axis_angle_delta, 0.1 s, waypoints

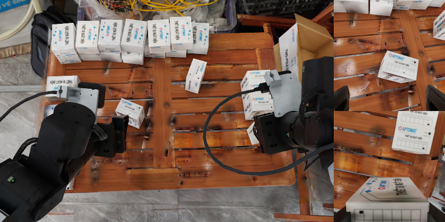R 281 -197 137, 29 13 -95, 34 -94 -2, 51. L 270 125 126, 69 -17 -70, -5 -98 19, 76. Camera 100 -15 703, 32 3 -95, 10 -99 0

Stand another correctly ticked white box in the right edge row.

right position: 0.7 -1.8 -3.0; rotation: -0.10 -0.03 -0.99 9.0; gripper: 0.8
left position: 0.0 -1.8 -0.4; rotation: 0.52 -0.55 -0.65 14.3; gripper: 7.7
